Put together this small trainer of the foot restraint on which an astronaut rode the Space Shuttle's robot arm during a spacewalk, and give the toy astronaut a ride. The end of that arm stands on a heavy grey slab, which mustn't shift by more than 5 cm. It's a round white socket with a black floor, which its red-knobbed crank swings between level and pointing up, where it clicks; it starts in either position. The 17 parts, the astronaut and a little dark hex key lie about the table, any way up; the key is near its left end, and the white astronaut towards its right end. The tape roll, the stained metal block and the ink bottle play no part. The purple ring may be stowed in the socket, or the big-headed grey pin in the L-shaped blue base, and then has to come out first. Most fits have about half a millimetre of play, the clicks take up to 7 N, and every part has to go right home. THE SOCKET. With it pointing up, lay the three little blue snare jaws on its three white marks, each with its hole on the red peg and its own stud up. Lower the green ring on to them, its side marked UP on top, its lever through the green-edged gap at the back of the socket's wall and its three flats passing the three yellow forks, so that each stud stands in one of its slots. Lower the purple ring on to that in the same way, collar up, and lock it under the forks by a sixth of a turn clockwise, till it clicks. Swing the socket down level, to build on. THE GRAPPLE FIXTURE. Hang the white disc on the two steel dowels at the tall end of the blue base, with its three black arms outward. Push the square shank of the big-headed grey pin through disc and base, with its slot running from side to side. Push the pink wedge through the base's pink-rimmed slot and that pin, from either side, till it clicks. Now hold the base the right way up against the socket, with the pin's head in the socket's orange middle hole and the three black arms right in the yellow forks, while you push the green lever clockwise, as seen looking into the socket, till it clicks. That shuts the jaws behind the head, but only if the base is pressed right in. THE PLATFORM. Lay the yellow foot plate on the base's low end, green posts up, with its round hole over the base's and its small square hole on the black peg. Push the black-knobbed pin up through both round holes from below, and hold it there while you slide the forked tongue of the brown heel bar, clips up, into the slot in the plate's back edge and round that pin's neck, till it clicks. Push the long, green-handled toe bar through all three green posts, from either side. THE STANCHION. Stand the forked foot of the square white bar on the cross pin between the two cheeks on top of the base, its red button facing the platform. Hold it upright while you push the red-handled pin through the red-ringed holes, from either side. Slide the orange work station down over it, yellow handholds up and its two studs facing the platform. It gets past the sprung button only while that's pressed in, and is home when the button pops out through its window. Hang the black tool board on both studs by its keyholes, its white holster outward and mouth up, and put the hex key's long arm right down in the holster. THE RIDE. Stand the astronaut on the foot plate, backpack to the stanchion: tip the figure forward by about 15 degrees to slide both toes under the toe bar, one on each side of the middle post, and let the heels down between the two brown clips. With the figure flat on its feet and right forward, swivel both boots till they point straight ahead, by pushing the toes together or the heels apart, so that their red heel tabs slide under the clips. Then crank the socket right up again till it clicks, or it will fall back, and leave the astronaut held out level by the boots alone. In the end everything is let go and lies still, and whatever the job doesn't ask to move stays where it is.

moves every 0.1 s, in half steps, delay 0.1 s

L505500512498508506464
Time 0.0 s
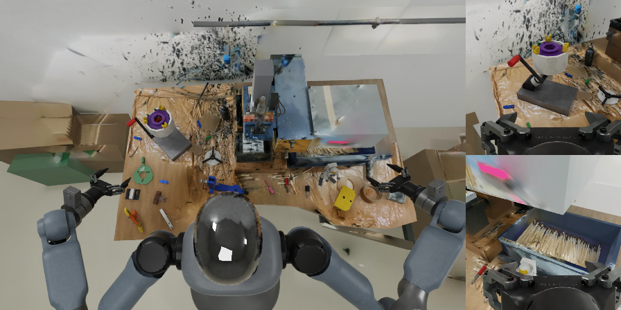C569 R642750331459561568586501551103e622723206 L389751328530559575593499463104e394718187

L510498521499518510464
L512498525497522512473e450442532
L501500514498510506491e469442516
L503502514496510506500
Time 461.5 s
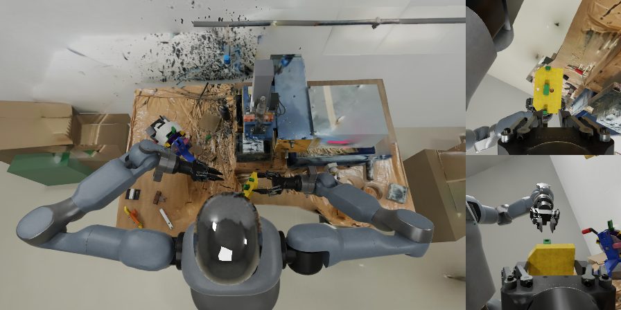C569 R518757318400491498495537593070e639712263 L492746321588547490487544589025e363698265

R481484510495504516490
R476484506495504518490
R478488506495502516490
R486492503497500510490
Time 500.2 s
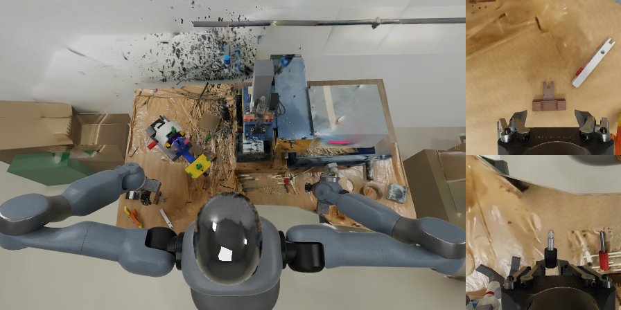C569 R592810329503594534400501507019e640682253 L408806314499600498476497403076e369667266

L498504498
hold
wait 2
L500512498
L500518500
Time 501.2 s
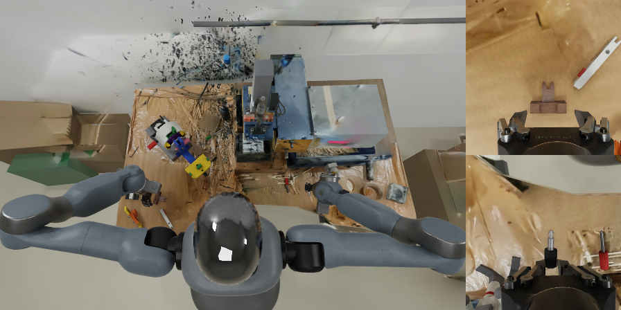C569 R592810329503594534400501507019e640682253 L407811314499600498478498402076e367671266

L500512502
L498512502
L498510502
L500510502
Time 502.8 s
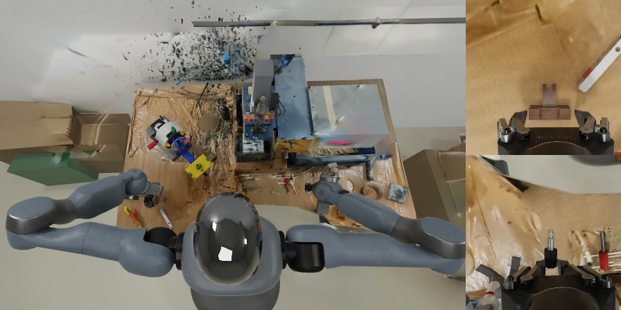C569 R592810329503594534400501507019e640682253 L407818314500600499478499402076e365679266

hold
hold
L498500502500500500471
L498500502500500500470
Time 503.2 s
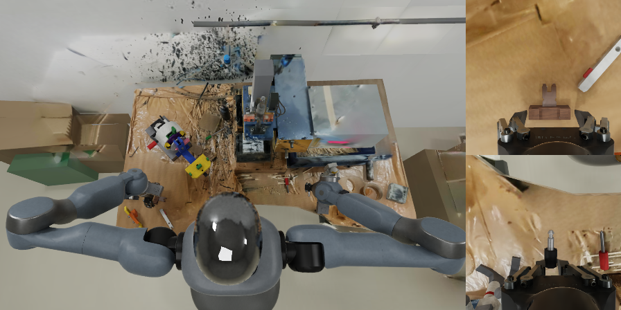C569 R592810329503594534400501507019e640682253 L407819314500600499478499402069e365679266

L500500500500500500478
L502500498500500500484
L502500498500500500484
L500500500500500500484
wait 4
R492500501498502504490 L502488502
R486500501496504506490 L504476504
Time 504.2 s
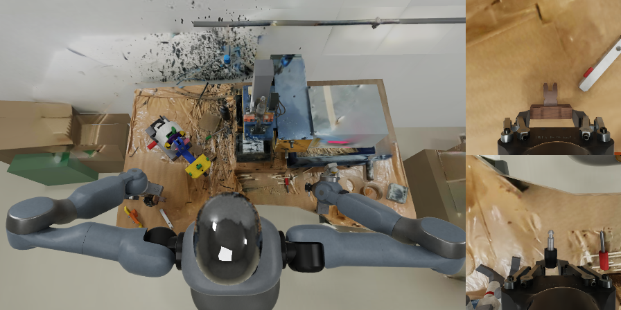C569 R592810328502594534400500507019e640683253 L407818314499600499478499402063e365678266

R484500505496506506490 L507470508500502500490
R484500505497506508490 L505470508
R484500505497506508490 L504470506500502500490
R486500505498506506490 L506470506500504500490
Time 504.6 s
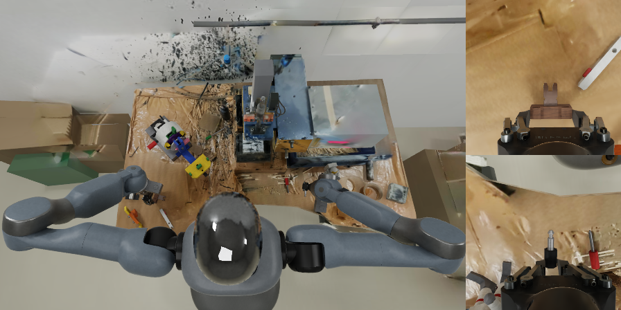C569 R588810329498595531401494512019e640685253 L408812316499600499477499403063e366675265

R484500505499506508490 L506470506
R484500505497506508490 L509472509500504498490
R487500507496506506490 L513476513502504500490
R484500505496506506490 L513478517502506500490
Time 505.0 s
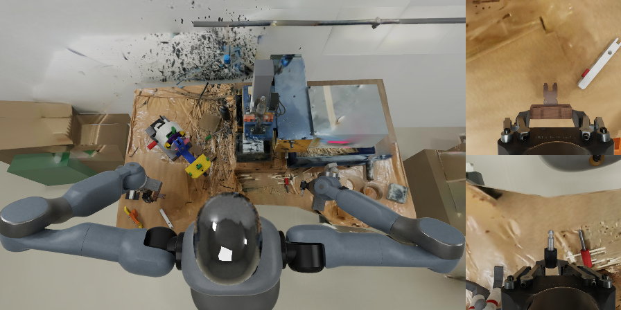C569 R584810329494596529402489516019e640687253 L409807317499600500475499403063e367671265

R484500505497506508490 L517478517500506500490
R486500505499506508490 L513478517500506500490
R486500505498506506490 L513478515e496510498
R484500505497506508490 L513478515500506500490e496512498
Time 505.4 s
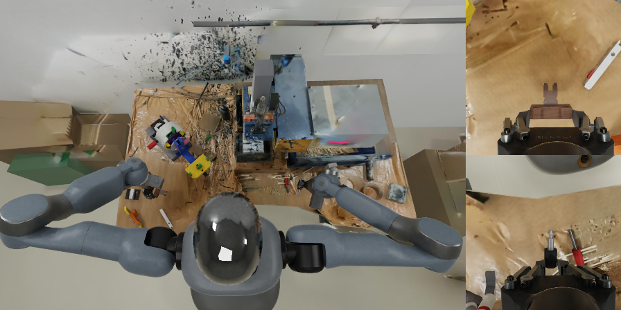C569 R581810329490596527403485520019e641689253 L412803320499600500471499404063e367670266

R490500505498504506490 L511486515
R494500506498504504490 L511488513500504500490
R486500503496506506490 L511484513498504500490
R484500505497506508490 L514480519500506500490e503500512
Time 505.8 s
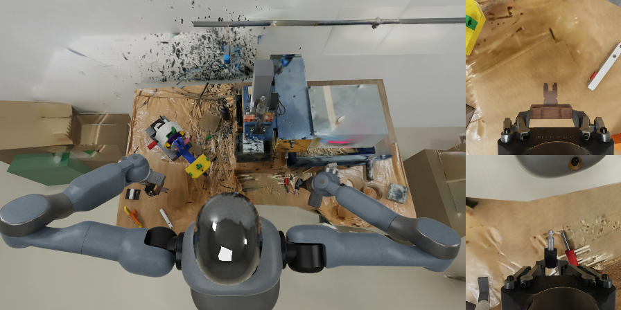C569 R578810330486596525405480523019e641692254 L414800323500600500468500405063e367671267

R484500505496506506490 L514482519500506500490e503500510
R486500505496506506490 L515482517500506500490
R484500505499506508490 L513482517500506500490
R486502505499506508490 L513482517500506500490
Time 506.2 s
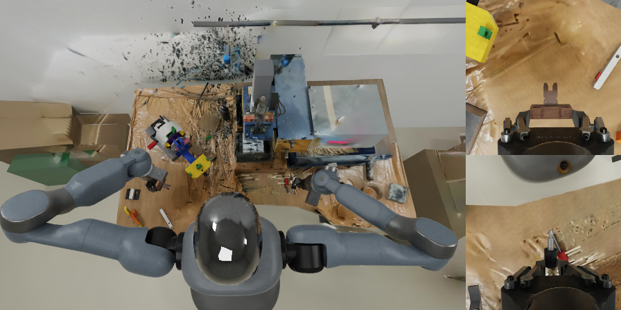C569 R574810330482596523407476528019e641695254 L417796327500600500464500407063e368670270

R490502505498504504490 L507488512
R490500505496504504490 L509490513500504500490
R486500505496504506490 L513488515500506500490
R486500505497506508490 L516484521500508500490
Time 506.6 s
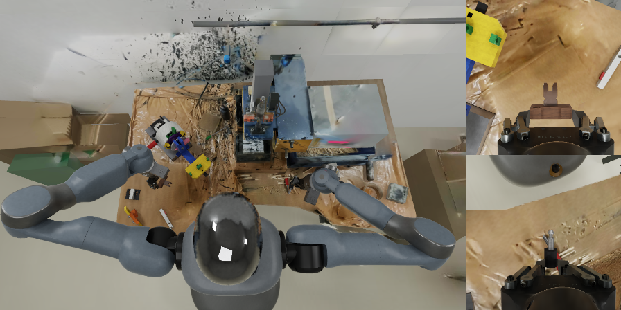C569 R571810330479595522409472531019e641697254 L419793330500600500461500408063e370668273

R486500503497506508490 L515484519500508500490
R486500505499506508490 L514484521500506502490
R484502505497506508490 L515484519500506500490
R484502505496506506490 L515484519500506500490
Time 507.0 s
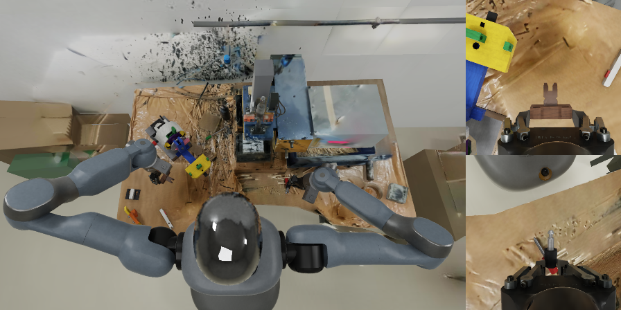C569 R568810331473594520412468536019e641699255 L422790334499600500456500410063e372664277

R490500505 L509490511
R490500505498504504490 L511492513500504500490
R486500503497506508490 L515492517498506500490
R486500505497506508490 L516488523500508500490
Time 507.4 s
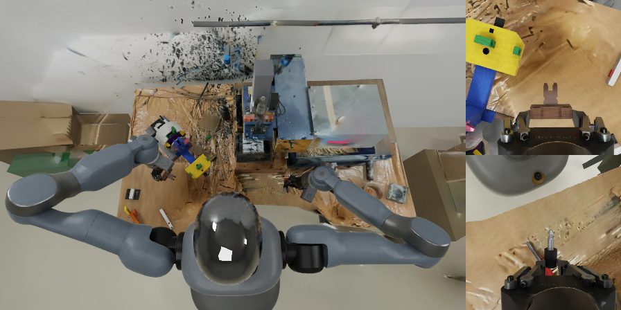C569 R564811331470594519415465539019e641701255 L425788336500600500453500412063e374663280

R486502505496506506490 L516488523500508500490e508500519
R484502505497506508490 L516488521500508500490e508500519
R484500505497506508490 L516488523500508500490
R486502505496506506490 L516488523500506500490
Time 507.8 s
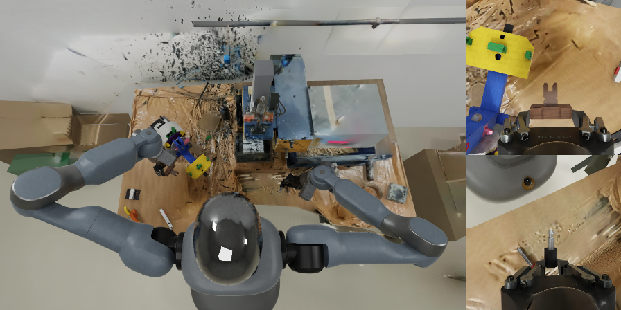C569 R560811332465592518419461544019e641704256 L429785341500600500447500415063e377661285

R490500505498504504490 L511492515
R492500505498504504490 L511494513500504500490
R488500505496506506490 L515496517500508500490
R484502505497506508490 L518494523500508502490
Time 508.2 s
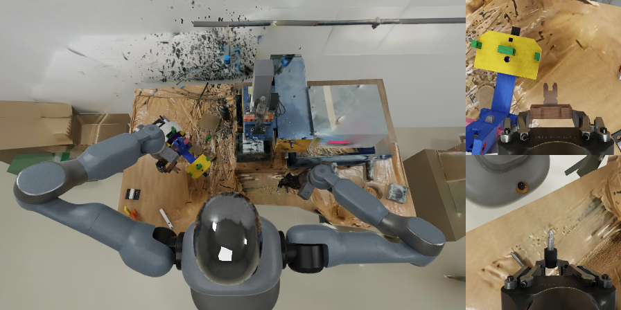C569 R558811332462591517422459547019e641706256 L431783344500600500445500417063e379660288

R487502507497506508490 L520494525500506500490
R486502505497506508490 L520492525500508500490e512502523
R484500505497506508490 L518494523500508500490
R484500503496506506490 L518494523500508500490
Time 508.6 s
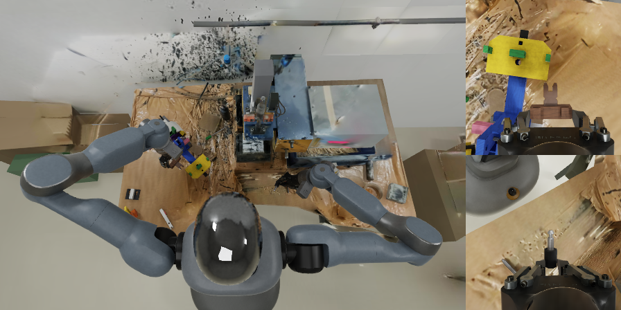C569 R554811332456589516427455551019e640709257 L435782349499600500439500420063e383659293

R492502503498504504490 L511496515
R490502505498504504490 L513498517500504500490
R488502503496506506490 L517500519500506500490
R484502503495506508490 L520500525500508500490
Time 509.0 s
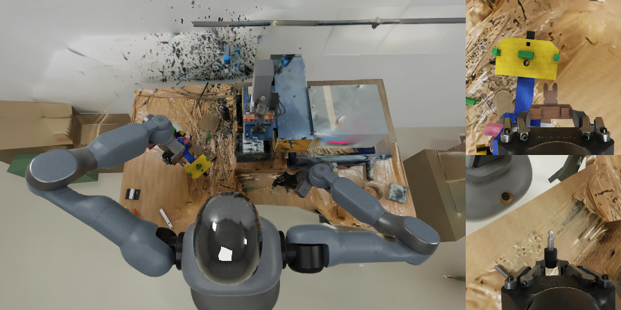C569 R551811333453587516430453554019e640711257 L438781353499600500436499423063e386658297

R486502503495506508490 L520500525500508500490
R484502503497506508490 L520500525500508500490
R484502503496506506490 L520500525500508500490e512510521
R484504501494506506490 L520500525500506500490e510512521
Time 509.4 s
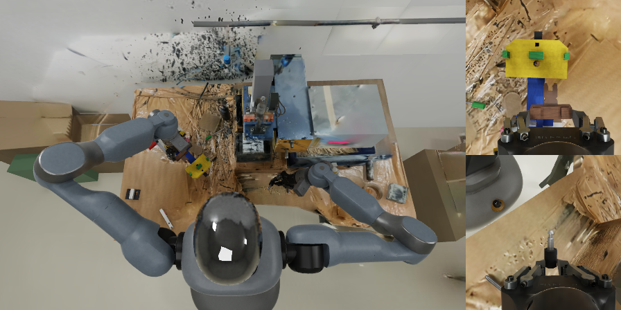C569 R547811333449585515436451559019e639713258 L442781358499600500432499427063e389658302

R490504503496504504490 L513502515
R492504505498504504490 L507512510500502500490
R486502503496506506490 L503524508500502500490
R484502501495508508490 L505528510500504500490
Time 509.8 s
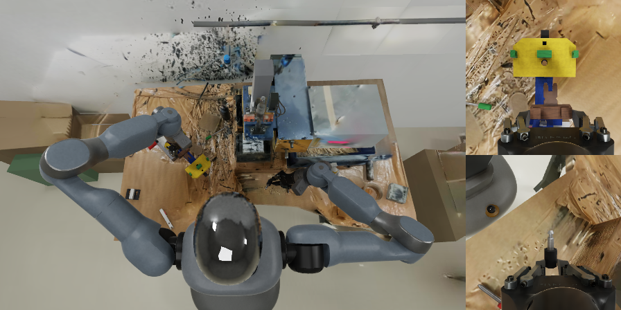C569 R544811334446583515439450561019e639715258 L443783360499600500430499428063e390660305

R484504501495506508490 L505528508
R484506501495506508490 L505530508
R482504501495506508490 L503530508500502500490
R486504499494506506490 L503526508
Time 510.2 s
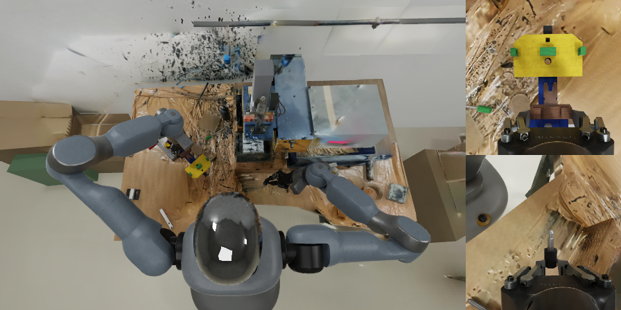C569 R540811334441580514446448566019e638719258 L444789362499600501429499430063e392663308

R482504501495508508490 L500514504e496514506
R476506502493508511490 L500504502e494510500
R474506502493508513490
R474506502493510513490
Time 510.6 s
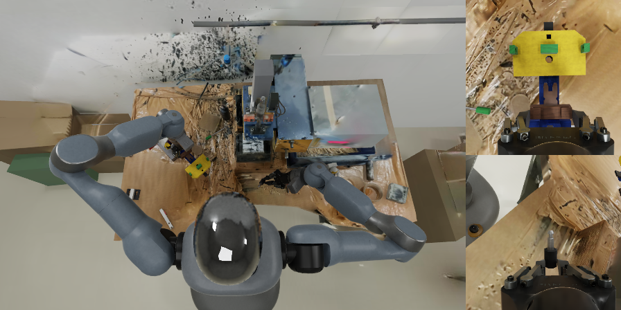C569 R535811335436575514453447570019e637722259 L444791363499600500429499430063e392665309

R482506499493508509490
R480506500493506509490
R478504504493508511490
R474504504493510513490
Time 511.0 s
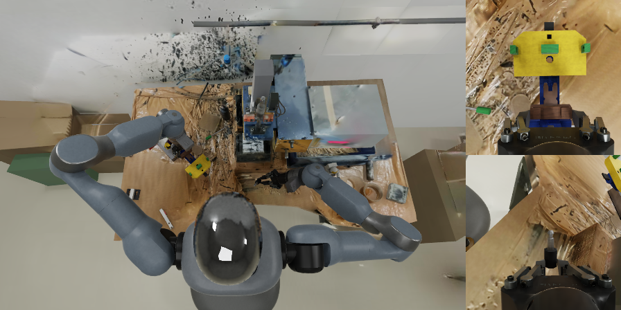C569 R530811335432572514460447575019e636725259 L444791363499600500429499430063e392665309

R474506502493510513490
R480506500493508509490
R482506501493506509490
R476504504493508511490
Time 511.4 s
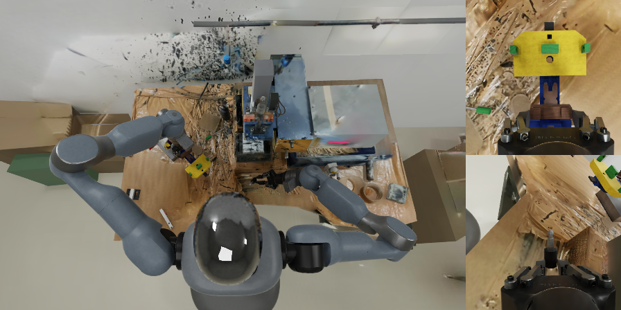C569 R525811336426566515470448580019e634730259 L444791363499600500429499430063e392665309

R474506502493510511490
R474506500491508511490
R480506500493506509490e487526493
R480506504493508509490e487526493
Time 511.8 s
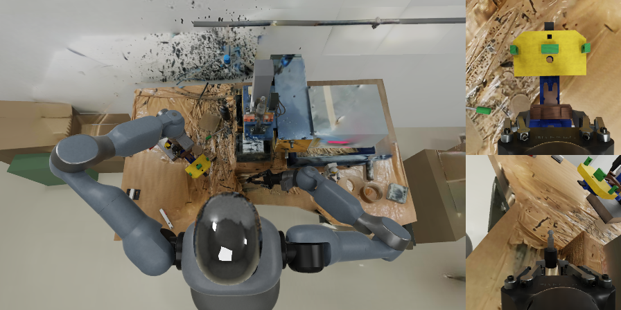C569 R520811337423561516477449583019e633734259 L444791363499600500429499430063e392665309

R476504504493508511490
R474504504493508513490
R474506502491510513490
R480508500493508509490
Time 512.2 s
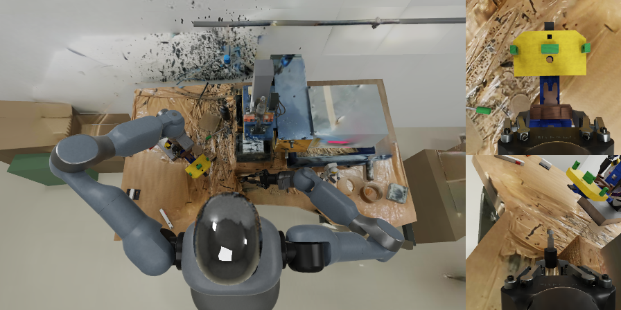C569 R514811338419555518486452587019e630739259 L444791363499600500429499430063e392665309

R480506500493506509490
R476504502491508511490
R474506502491508511490
R474508500491508511490
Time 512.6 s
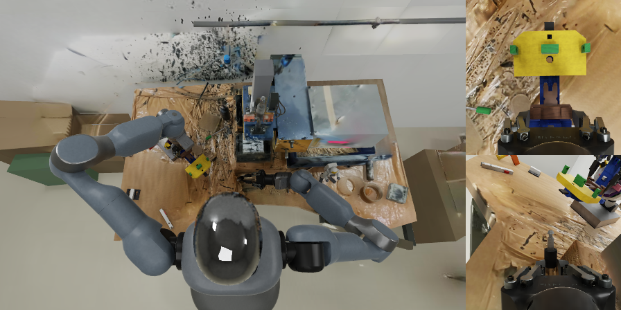C569 R509811338416550519494456590019e628743258 L444791363499600500429499430063e392665309

R480506502493508509490
R480508500493506509490
R480506502493506509490
R480506502493506509490
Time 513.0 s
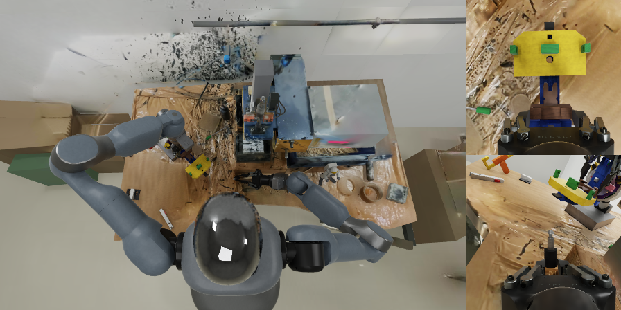C569 R503811339413544521502461592019e625747258 L444791363499600500429499430063e392665309

R482506501492506507490
R482506501492506507490
R484506499494506506490
R490506499496504504490
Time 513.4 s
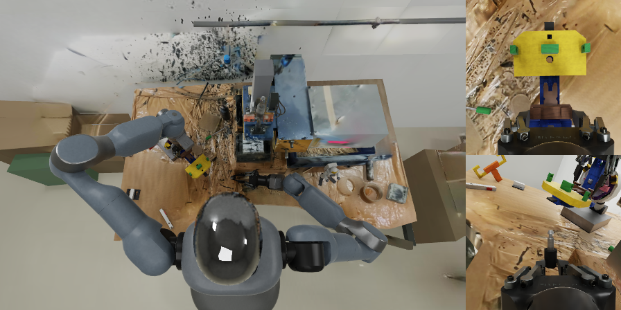C569 R500811340411540523508465593019e623751258 L444791363499600500429499430063e392665309

R492506499494504504490
R490504501494504504490
R490506501496504504490
R490506501496504504490
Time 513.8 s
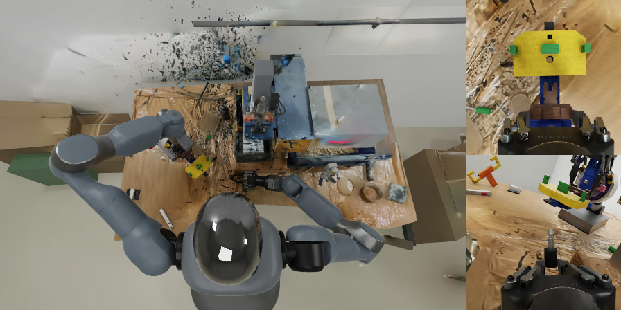C569 R497811340411538524511467594019e621753257 L444791363499600500429499430063e392665309

R492506499496502502490
R492504499496502502490
R492504499496502502490
R492504501496504504490
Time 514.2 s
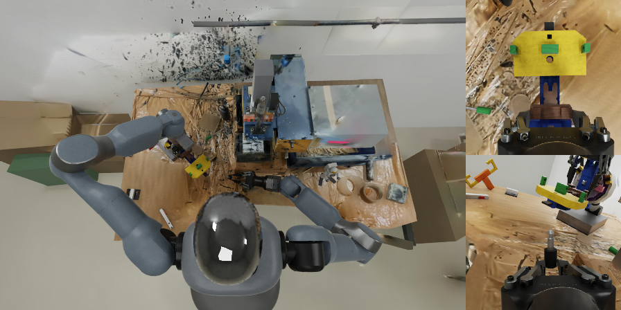C569 R496811340410537524513470594019e620754257 L444791363499600500429499430063e392665309

R492506501496504504490
R494506498496502502490
R492504499496502502490
R492504499496502502490
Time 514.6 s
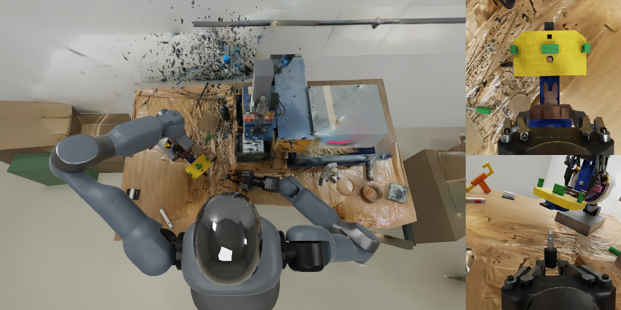C569 R494812340410535526516472595019e618756257 L444791363499600500429499430063e392665309

R492504499496502504490
R496506500
R498506498
R500504498
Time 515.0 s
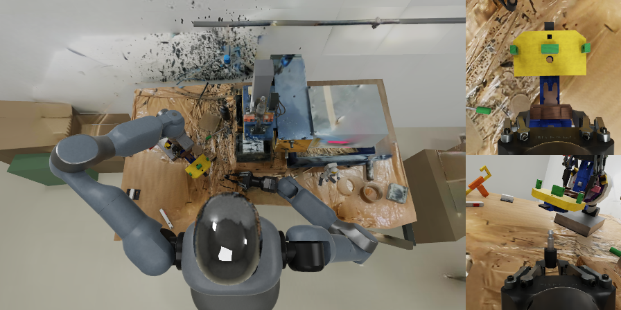C569 R492812340409533526517474595019e617757257 L444791363499600500429499430063e392665309

R500504498
R500504498
R500504498
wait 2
R488502501494504504490 L500502498
R476502504491508509490
R470504502489510511490 L502502498
R472504502489508511490 L502502496
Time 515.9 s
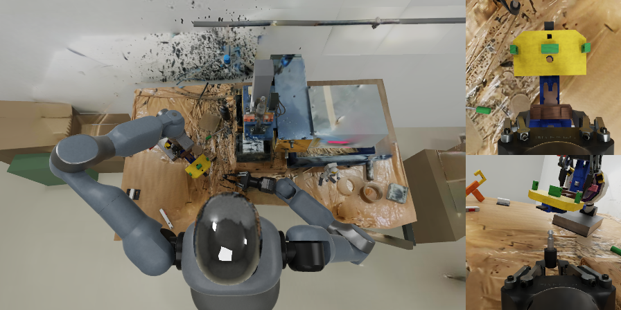C569 R488812341409530529523480595019e615760256 L444791363498600501429499430063e392665309

R478504500491506509490 L502502496
R478504504493506509490
R474502504491506509490
R472502504491508511490
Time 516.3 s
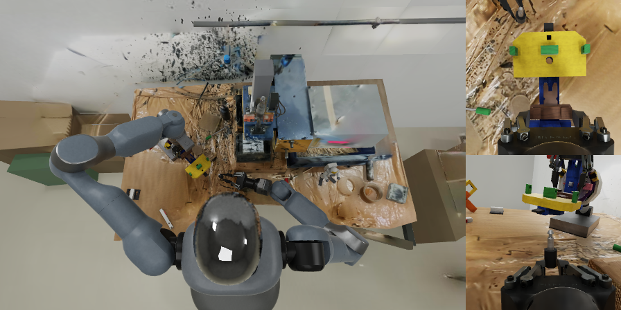C569 R484813341408526530528487595019e611763255 L445791362499600500429499430063e392665309

R472502504491508511490
R472504500491506509490
R472500506494504506490
R475500508496502504490
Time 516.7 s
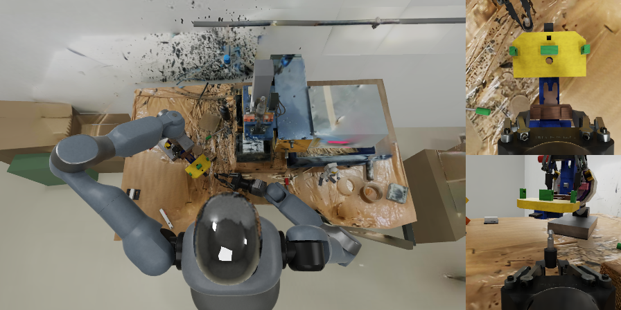C569 R477813342408522533533495594019e606767255 L445791362499600500429499430063e392665309

R473500510
R473498512498502502490
R473498512498502504490
R473500510498502504490
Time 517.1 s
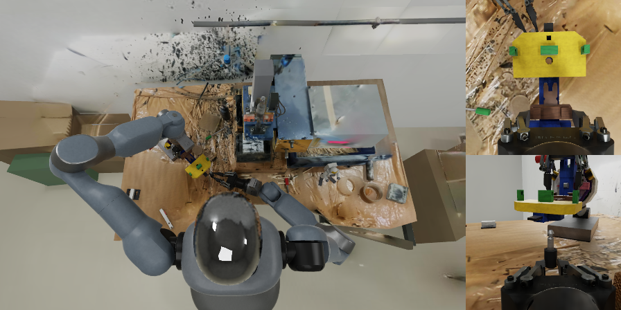C569 R472813344408520534534498594019e601770256 L445791362499600500429499430063e392665309

R475500512498502502490
R479500510
R483498509
R483498509
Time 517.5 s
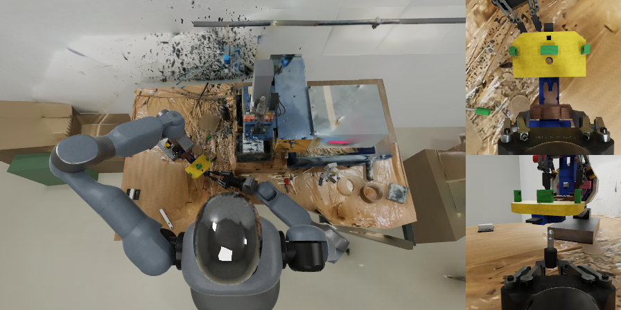C569 R468813345408520535535499594019e598772257 L445791362499600500429499430063e392665309

R483498509
R485498509
R487500507
R487500507
